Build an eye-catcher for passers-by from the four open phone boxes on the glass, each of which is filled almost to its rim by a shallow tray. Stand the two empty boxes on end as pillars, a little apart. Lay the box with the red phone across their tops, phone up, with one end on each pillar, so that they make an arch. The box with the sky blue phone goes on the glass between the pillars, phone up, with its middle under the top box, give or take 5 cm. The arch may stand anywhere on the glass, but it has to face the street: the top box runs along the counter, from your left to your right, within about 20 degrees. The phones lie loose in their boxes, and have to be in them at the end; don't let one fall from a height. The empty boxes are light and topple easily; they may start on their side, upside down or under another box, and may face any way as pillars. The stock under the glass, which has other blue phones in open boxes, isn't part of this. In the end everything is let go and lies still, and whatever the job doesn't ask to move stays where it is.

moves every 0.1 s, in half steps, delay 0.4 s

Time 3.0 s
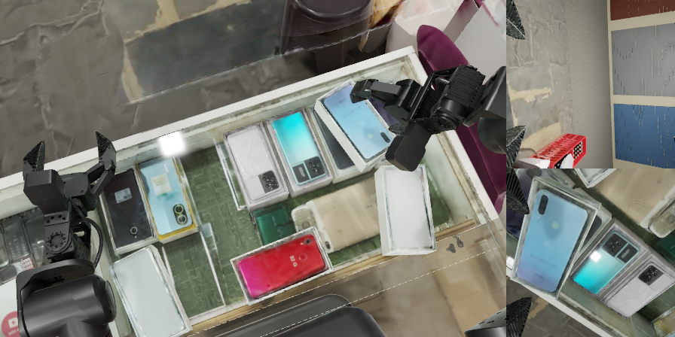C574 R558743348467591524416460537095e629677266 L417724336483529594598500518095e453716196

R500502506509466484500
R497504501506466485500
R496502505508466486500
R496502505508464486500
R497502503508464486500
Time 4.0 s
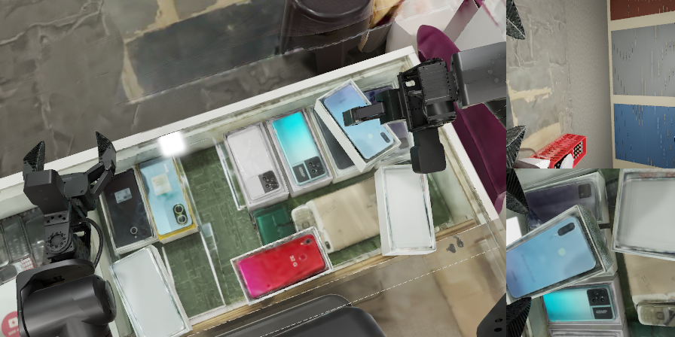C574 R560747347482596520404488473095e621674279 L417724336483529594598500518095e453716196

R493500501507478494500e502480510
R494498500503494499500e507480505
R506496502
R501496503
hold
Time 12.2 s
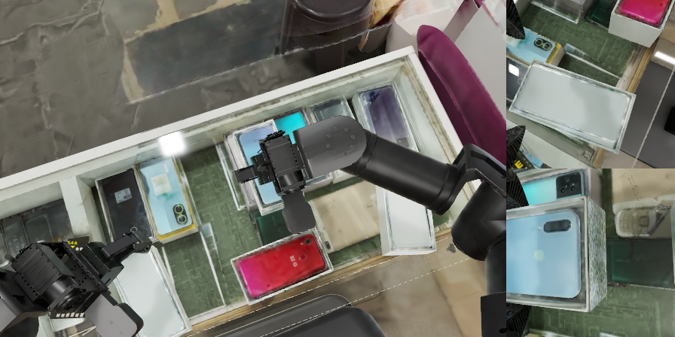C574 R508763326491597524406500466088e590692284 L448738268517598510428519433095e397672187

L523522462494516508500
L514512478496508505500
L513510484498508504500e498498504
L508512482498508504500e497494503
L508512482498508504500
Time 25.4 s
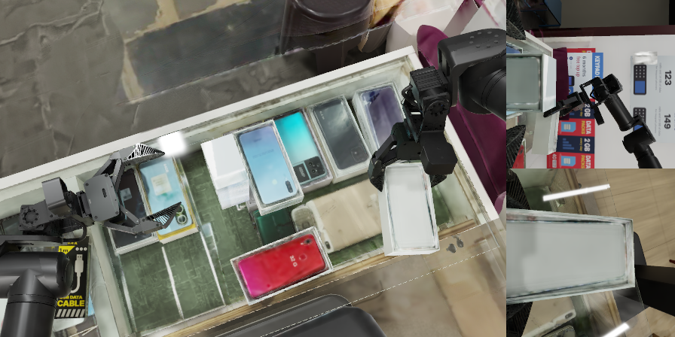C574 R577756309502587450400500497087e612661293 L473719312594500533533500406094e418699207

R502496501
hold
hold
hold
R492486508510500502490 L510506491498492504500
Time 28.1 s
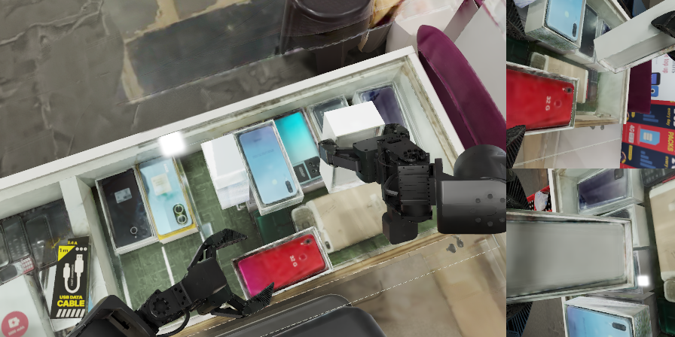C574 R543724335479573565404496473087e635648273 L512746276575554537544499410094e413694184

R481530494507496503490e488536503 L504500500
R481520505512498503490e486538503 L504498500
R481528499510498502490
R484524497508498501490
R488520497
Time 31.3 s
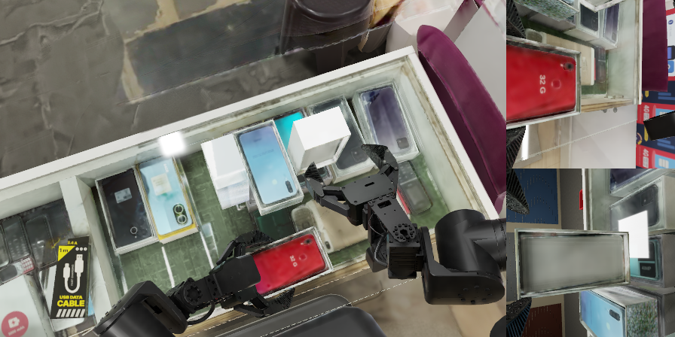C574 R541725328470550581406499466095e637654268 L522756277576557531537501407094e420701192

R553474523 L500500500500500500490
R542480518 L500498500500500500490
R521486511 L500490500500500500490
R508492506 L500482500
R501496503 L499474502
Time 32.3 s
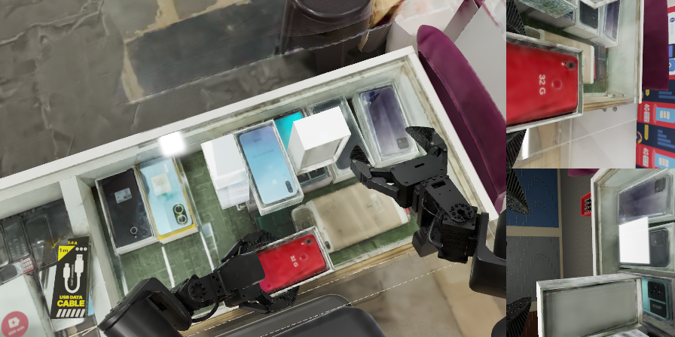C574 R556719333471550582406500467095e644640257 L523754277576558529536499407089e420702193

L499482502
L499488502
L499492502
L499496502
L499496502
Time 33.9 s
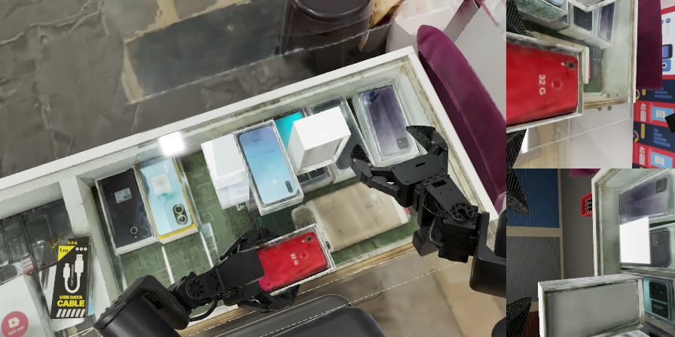C574 R556718333471550582406500467095e644640257 L522748278576558529536499407089e420701196

L498430540
L496432542
L497434542
L497434542503502499490
L497434544
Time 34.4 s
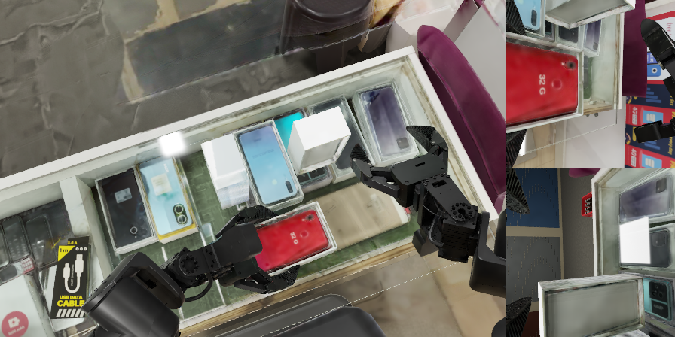C574 R556718333471550582406500467095e644640257 L522733286576558529536499407089e421701205

L494436550
L495440552
L495442554
L492452560
L493458564502500501490
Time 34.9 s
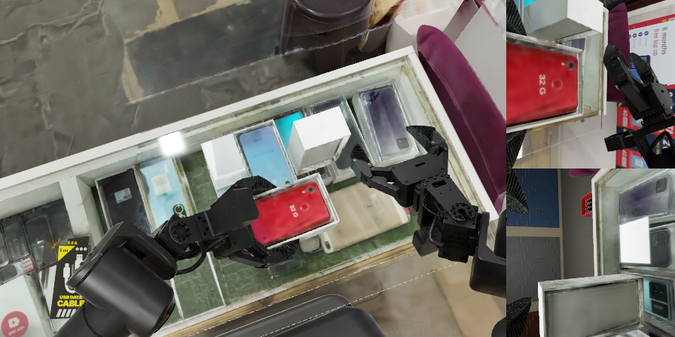C574 R556718333471550582406500467095e644640257 L521718296577558528535499406089e423699218

L490476570
L490490574502502501490
L492504570
L493508562
L496506546
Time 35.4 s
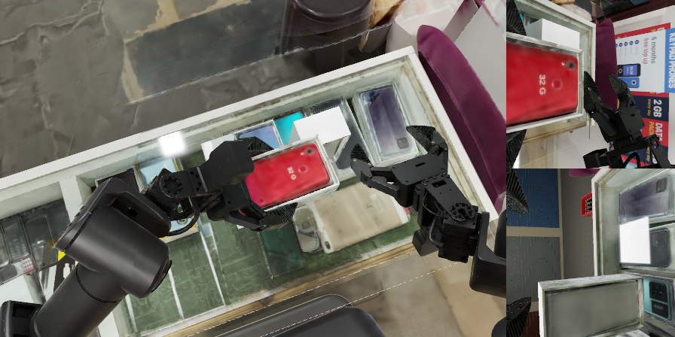C574 R556718333471550582406500467095e644640257 L519707310577557528535500406089e425694231

L497512533
L499516528
L500518522
L499514517
L501514509
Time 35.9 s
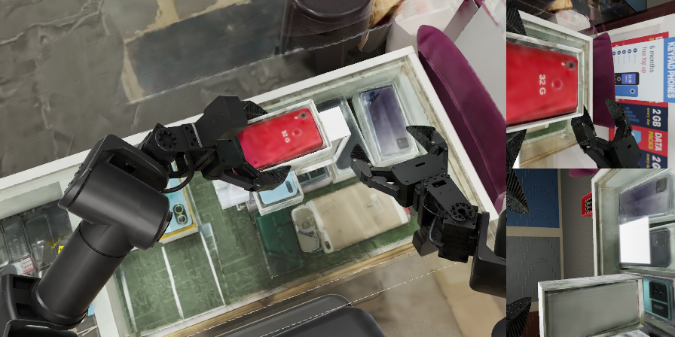C574 R556718333471550582406500467095e644640257 L517708324577557528534501406089e427690238

L501516503
L502516501e497498501
L502518501e498498499
L497518503
L497512501
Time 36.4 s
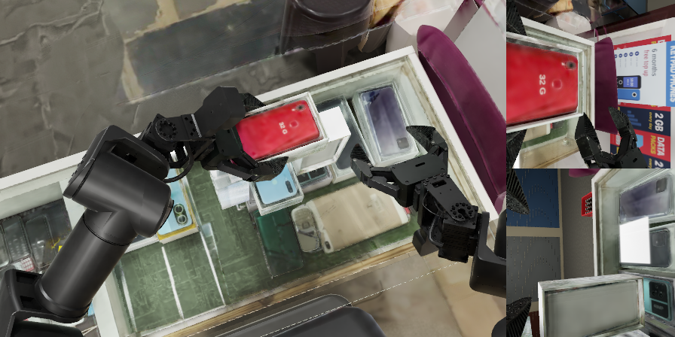C574 R556718333471550582406500467095e644640257 L517711327577557528534501406089e428689239

L497510501
L499506502
L499504502
L500504500
L500504500
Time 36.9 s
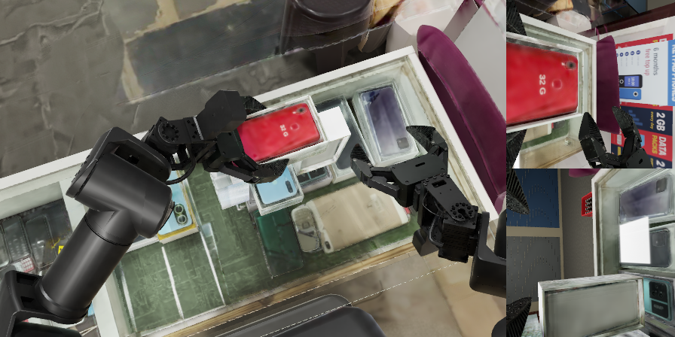C574 R556718333471550582406500467095e644640257 L517714327577557528533500406089e428690238

L500504500
L500504500
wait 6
L498502499498502499514
L498502499498502499506
L498498499500500500505
L500490500
L494488498
L490486498
L484476497
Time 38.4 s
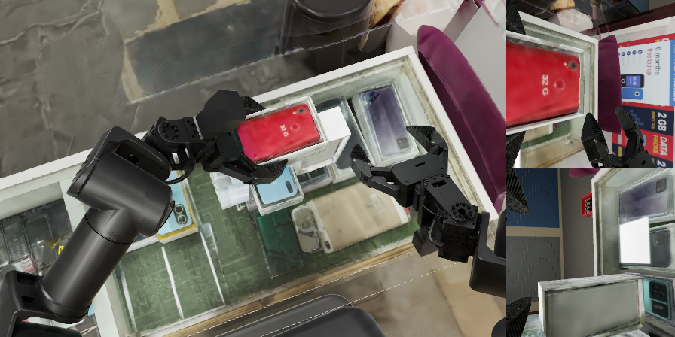C574 R556718333471550582406500467095e644640257 L517715327577557527533500406093e428690238

L480468496
L474460494
L471456492
L473448493
L476444496
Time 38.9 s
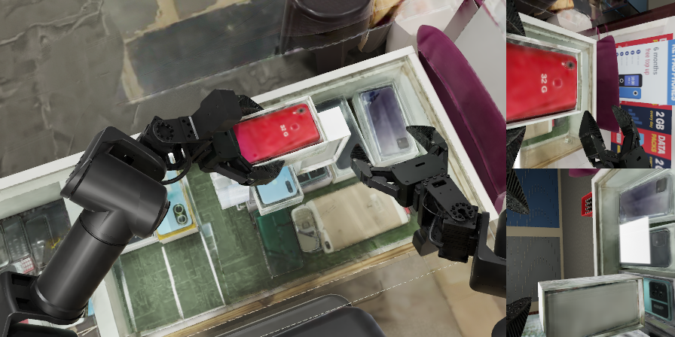C574 R556718333471550582406500467095e644640257 L515711326577557527533499406094e426688238

L486438498
L491438501
L497458501
L502482501
L503496499
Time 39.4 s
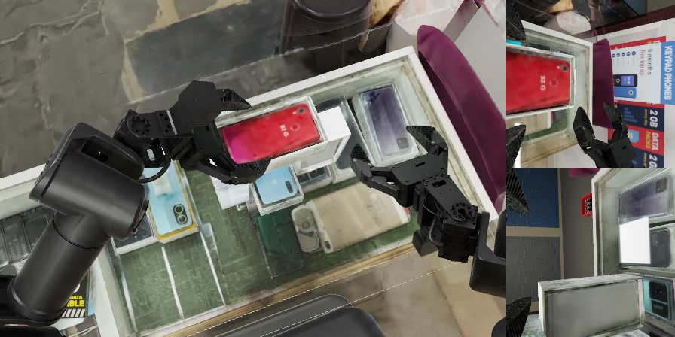C574 R556718333471550582406500467095e644640257 L509699324577557527534499406094e422684239

L503498499
L503498499
hold
hold
hold
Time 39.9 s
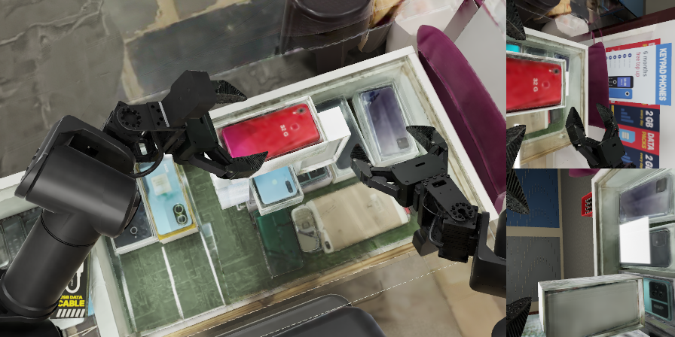C574 R556718333471550582406500467095e644640257 L508694324577557528534500406094e422682240

hold
hold
hold
hold
hold
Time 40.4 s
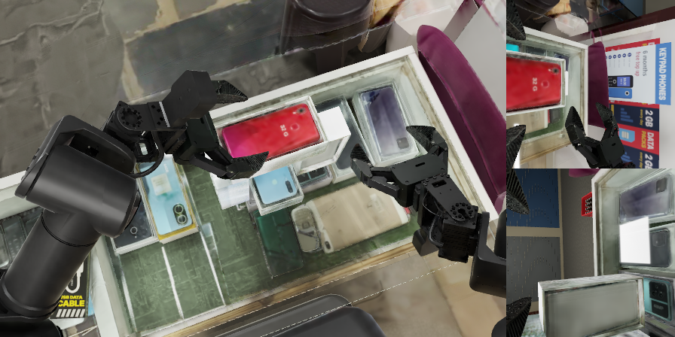C574 R556718333471550582406500467095e644640257 L508694324577557527533500406094e422682240

hold
hold
hold
hold
hold
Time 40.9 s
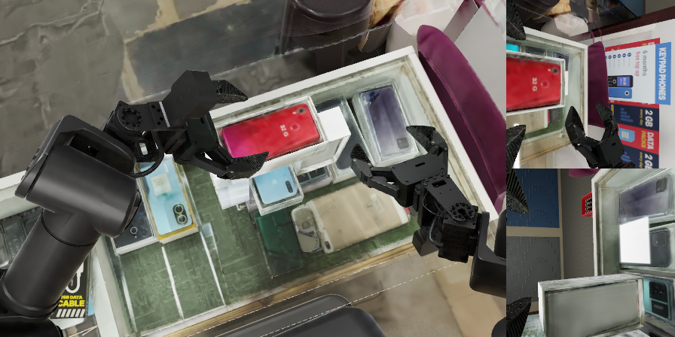C574 R556718333471550582406500467095e644640257 L508694324577557527533500406094e422682240

done
